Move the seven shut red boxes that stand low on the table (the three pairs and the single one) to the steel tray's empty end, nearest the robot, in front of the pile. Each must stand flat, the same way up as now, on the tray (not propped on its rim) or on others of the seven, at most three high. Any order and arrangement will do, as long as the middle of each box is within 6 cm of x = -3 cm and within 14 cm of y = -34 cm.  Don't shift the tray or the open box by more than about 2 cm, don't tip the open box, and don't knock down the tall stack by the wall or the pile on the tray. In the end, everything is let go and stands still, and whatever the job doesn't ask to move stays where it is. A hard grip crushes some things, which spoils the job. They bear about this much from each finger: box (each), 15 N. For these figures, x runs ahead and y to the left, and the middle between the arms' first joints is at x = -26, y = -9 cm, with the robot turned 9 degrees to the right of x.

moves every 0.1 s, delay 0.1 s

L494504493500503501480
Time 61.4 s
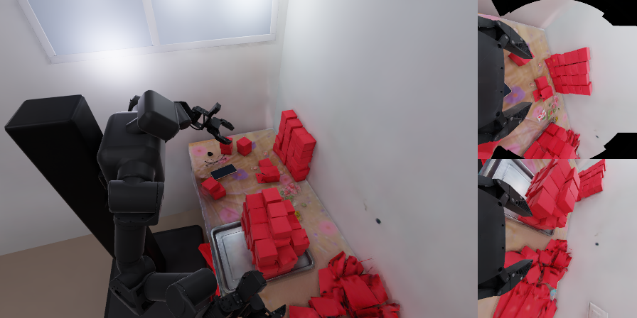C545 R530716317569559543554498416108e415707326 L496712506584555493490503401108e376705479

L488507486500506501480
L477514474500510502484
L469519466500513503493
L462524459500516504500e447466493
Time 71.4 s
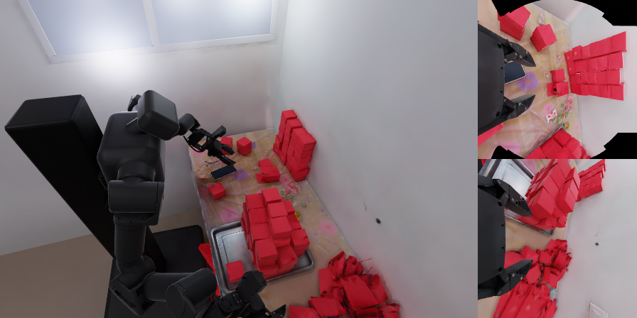C545 R530716317569559543554498416108e415707326 L495735495572568515519501402077e374701486

L508496565499471499500
L511495561500471499500e545520480
L511496549499476499500e542513491
L510496540499481499500
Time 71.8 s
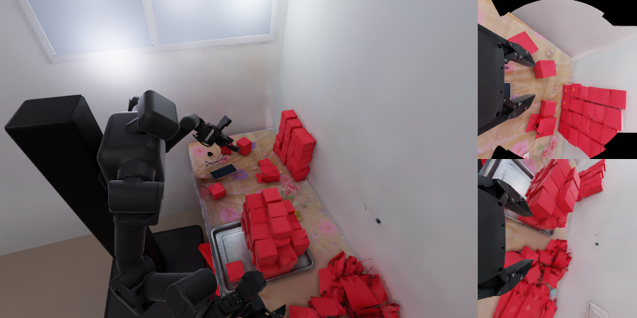C545 R530716317569559543554498416108e415707326 L498734520561568542556501417077e389710476

L507497527499487500500
L506498518499491500500
L503499510500495499500e502499509
L501500503e494498510
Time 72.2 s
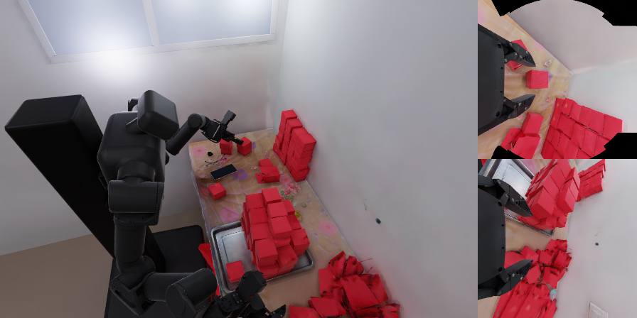C545 R530716317569559543554498416108e415707326 L501732529555567550568499426077e398712474

L497504500
L498503499
L498502500
L498502500
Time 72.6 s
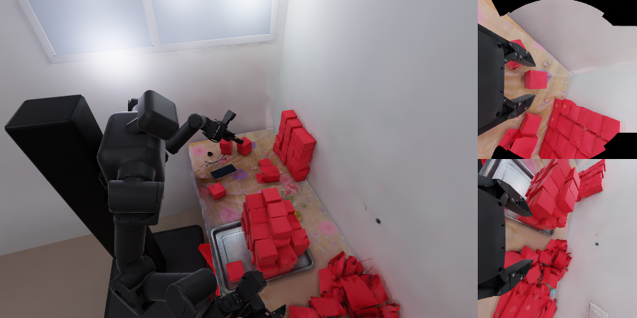C545 R530716317569559543554498416108e415707326 L501732529555567550567500426077e397711476

L499502500
hold
hold
hold
L504506504499501500511
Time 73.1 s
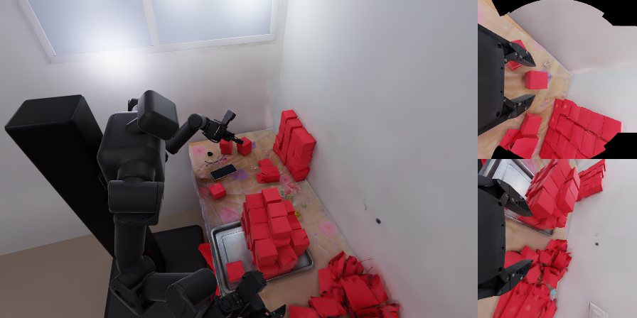C545 R530716317569559543554498416108e415707326 L500733529554567550568500426077e397711477

L509512509499502500511
L514518515500502501508
L518522516e497491530
L517521514e497492528
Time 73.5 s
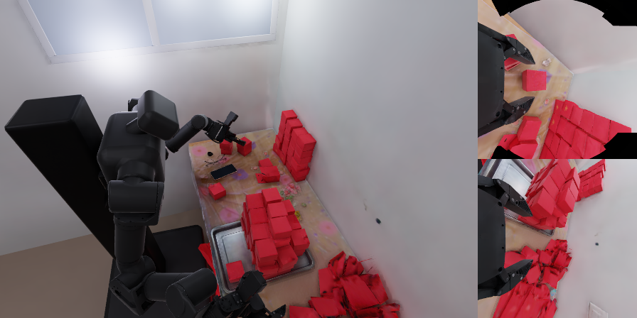C545 R530716317569559543554498416108e415707326 L506739534556568548566499425088e397710482

L511521512
L510515507
L508508505
L505503503
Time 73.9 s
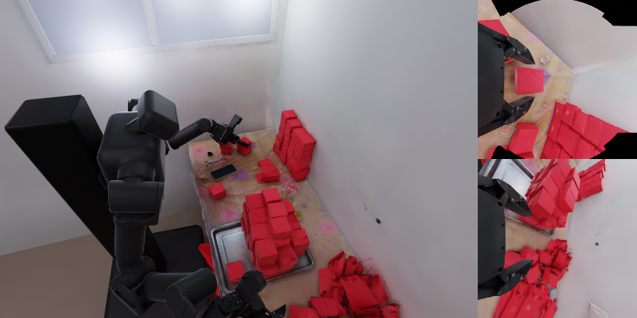C545 R530716317569559543554498416108e415707326 L509746538555568548566500425088e397708488

L503500501
L502498501
L502498500
L502498500
L502498500
hold
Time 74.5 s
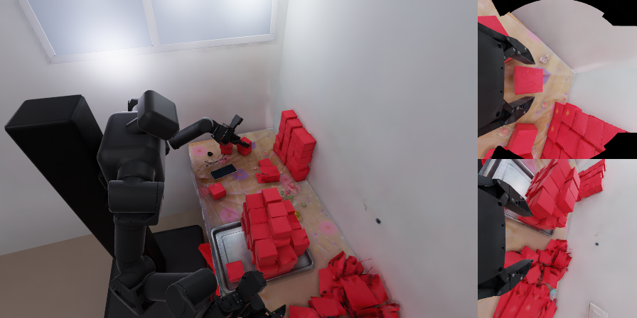C545 R530716317569559543554498416108e415707326 L510747538555568548566500425088e398708489

hold
hold
L500500501501501500473
L500500501501501500473
L499501499500500500479
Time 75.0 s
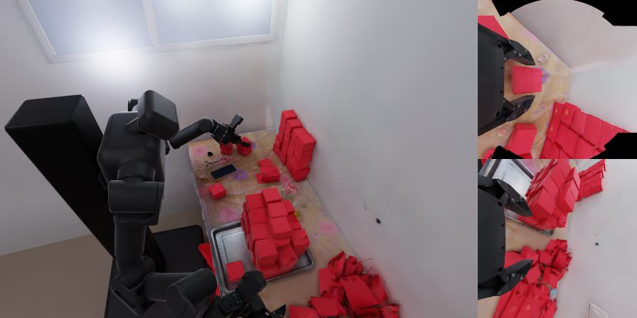C545 R530716317569559543554498416108e415707326 L510746538555568548565500424068e398708489

L499501499500500500492
hold
hold
hold
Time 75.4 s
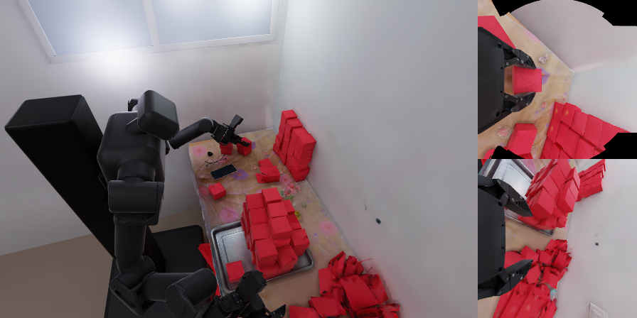C545 R530716317569559543554498416108e415707326 L510746538555568548565500424062e397708489

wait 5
L500500500500500500495
L500500500500500500495
L496491496500500500494
L492482493500500500507
L488476480500506499500
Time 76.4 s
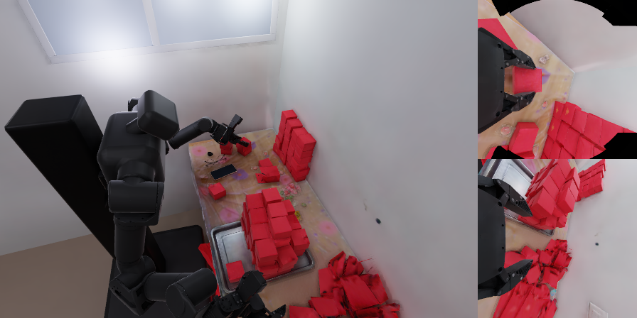C545 R530716317569559543554498416108e415707326 L509743536555568548565501424060e395707489

L485475468500511499500e476494506
L486484452500519500500e467489511
L489493442501524501500
L491498434501525501500
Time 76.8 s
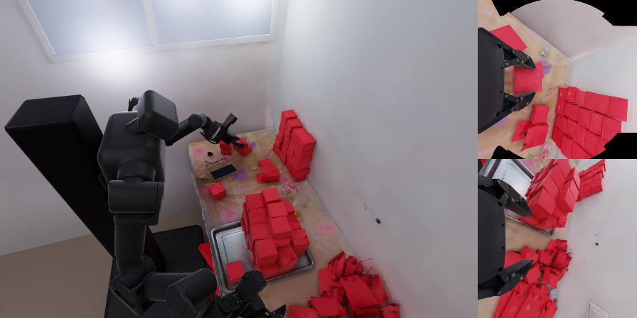C545 R530716317569559543554498416108e415707326 L504736517567568532543499410060e386704492

L494498432501524501500
L496496432500523501500
L498495431500523500500
L497496432500524500500
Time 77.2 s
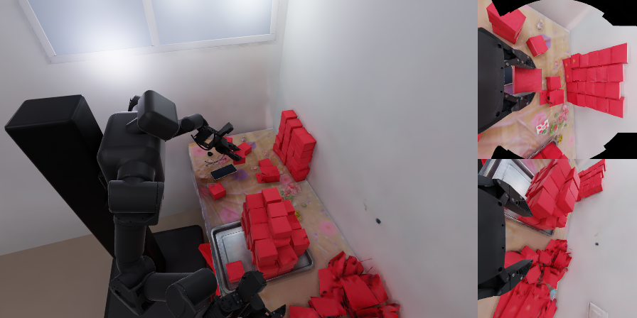C545 R530716317569559543554498416108e415707326 L502734489573568508510500401060e380699498

L495496431500525500500
L491496433500527500500e508490521
L489496432500529499500e513488524
L484498437501530499500
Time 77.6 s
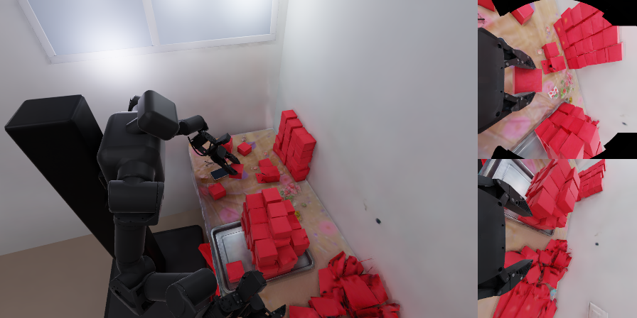C545 R530716317569559543554498416108e415707326 L498734460570568479471500404060e383694507

L481499440500531500500
L478501445500531500500
L478501448501530499500
L476502445501530499500
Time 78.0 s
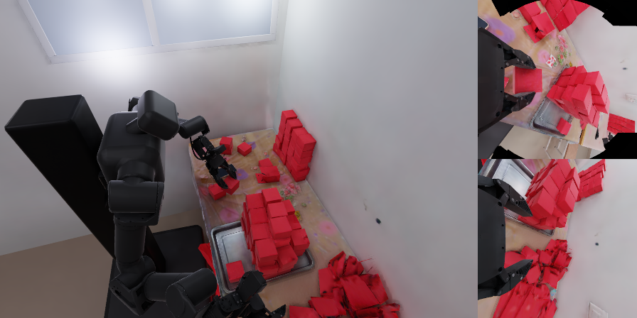C545 R530716317569559543554498416108e415707326 L488735437553568450432500427060e393688517

L477501441500531499500
L483502438500528499500
L490502436500524499500
L500501433500517500500
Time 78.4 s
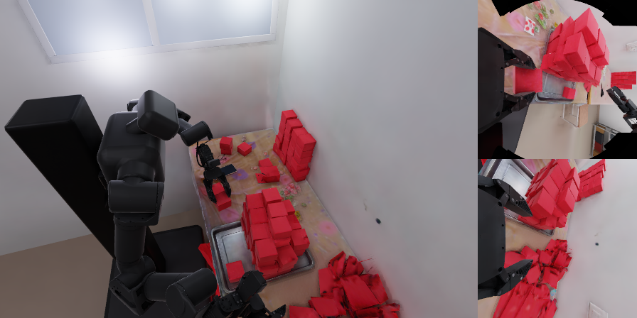C545 R530716317569559543554498416108e415707326 L479736408528568432408500462060e412692512

L511500434500510499500
L518498433499506499500
L520499436
L522499436e537516437
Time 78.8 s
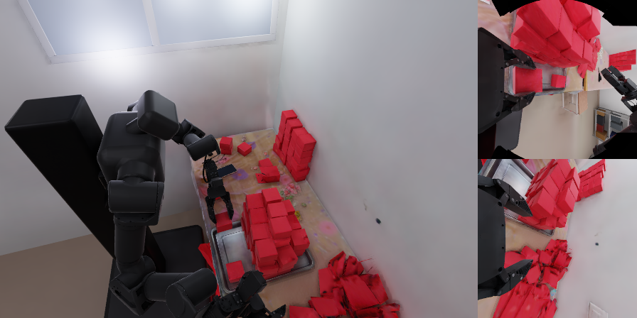C545 R530716317569559543554498416108e415707326 L484737384523568430405500469060e429701494

L521500435500502499500
L520500439
L520500444501501500500
L517503453
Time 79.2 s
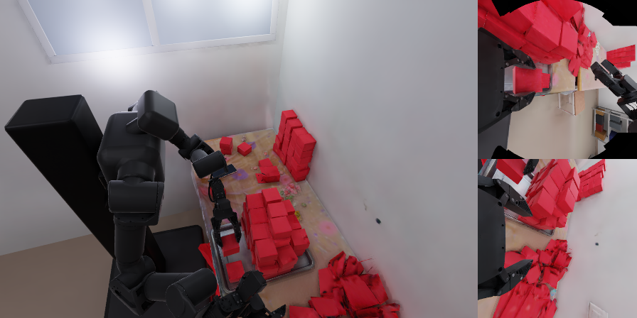C545 R530716317569559543554498416108e415707326 L491737358521568429404499471060e441703472

L515507460501501499500
L511515473
L508519483
L507519494
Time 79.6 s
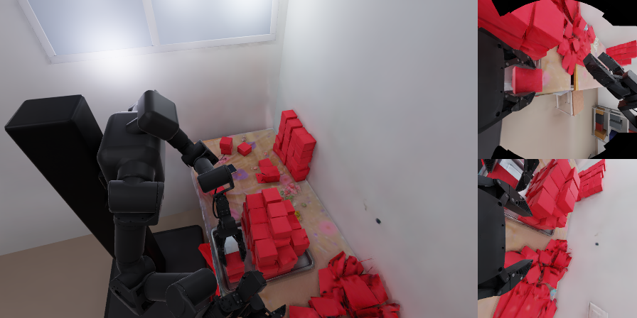C545 R530716317569559543554498416108e415707326 L495742345520568429404499472060e446701461

L506513498
L502506499
L502501500
L503499500
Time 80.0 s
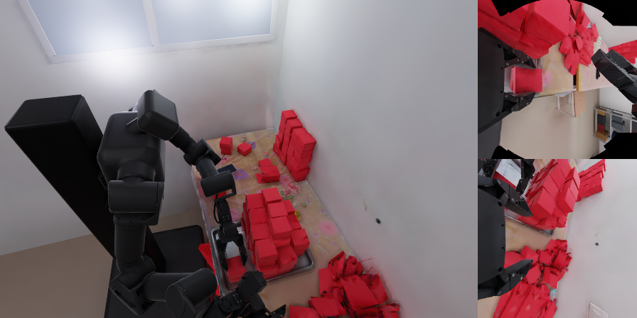C545 R530716317569559543554498416108e415707326 L495746345521568430404500472060e449699462

L503499500
L503499500
hold
hold
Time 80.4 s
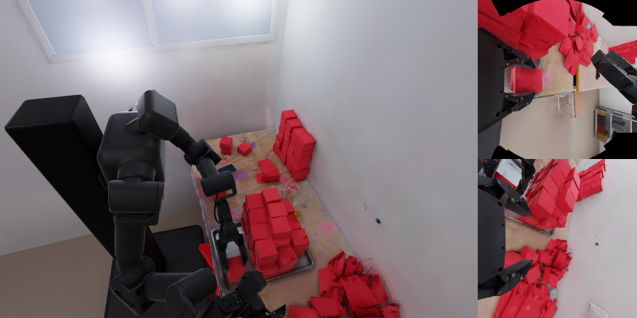C545 R530716317569559543554498416108e415707326 L496745345521568430404501472060e449699462

hold
hold
L500500500500500500518
L500500501500500500518
L498492508500500500513
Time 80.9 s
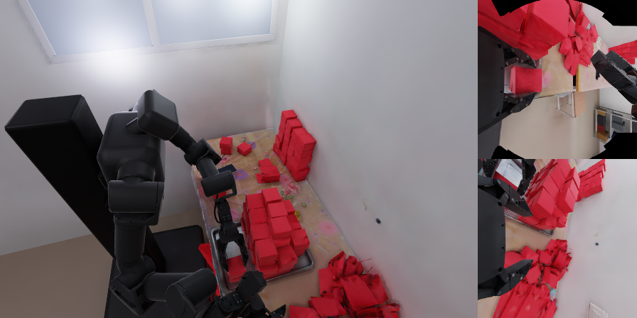C545 R530716317569559543554498416108e415707326 L496745345521568430404501472073e449699463

L495485516500500500505
L492476531
L488471543e496498539
L485478555499499500500e487499552
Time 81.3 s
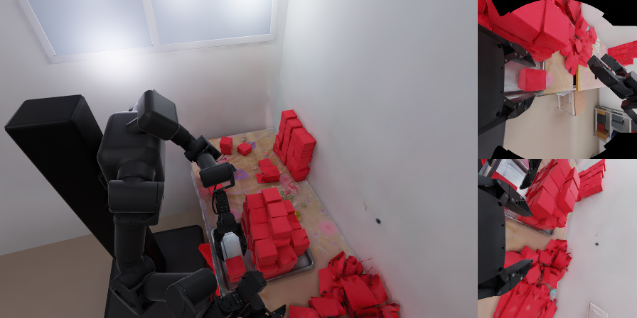C545 R530716317569559543554498416108e415707326 L492737356520568430404500472077e447699473

L485487563499498499500
L481496567
L477497566500498500500
L479497566499497500500
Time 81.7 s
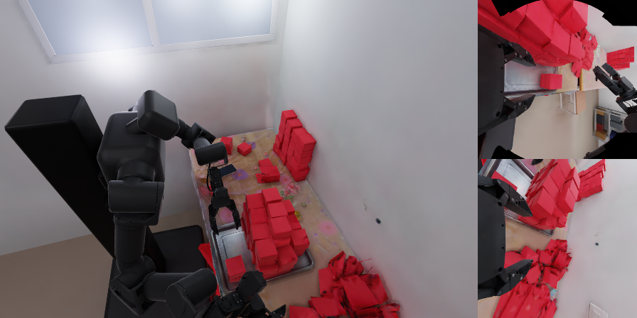C545 R530716317569559543554498416108e415707326 L486733383523568430405501469077e436696497

L478498566499497500500
L485499567500489500500
L491498567500482501500
L501497559499475501500e439484522
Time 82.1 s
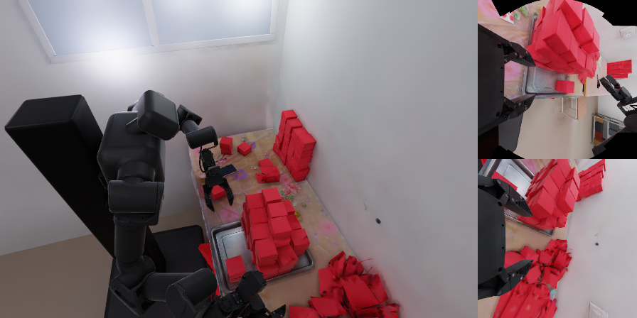C545 R530716317569559543554498416108e415707326 L481732411534566433411500455077e416688517

L511497553500470500500e447494507
L511497544499469501500
L512497542500469501500
L512497538499469500500
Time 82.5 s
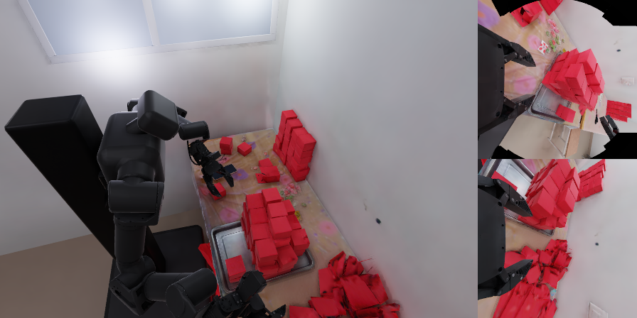C545 R530716317569559543554498416108e415707326 L487731432560567456441501420077e398686520

L511498536499470500500
L507500536499470501500
L507499537499469500500
L502502541499469500500
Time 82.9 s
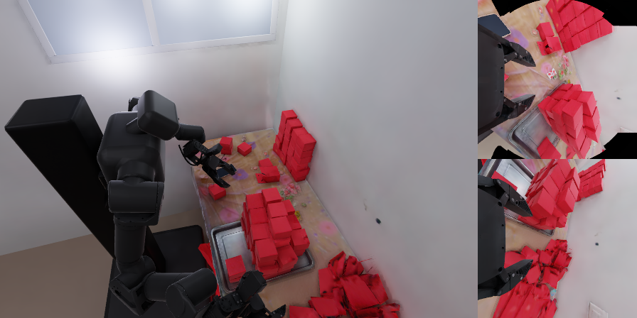C545 R530716317569559543554498416108e415707326 L493729448575565488483502401077e386692511

L498504544498469500500e471515466
L492506550499469501500e468510466
L487507554499469501500
L481509561500469500500
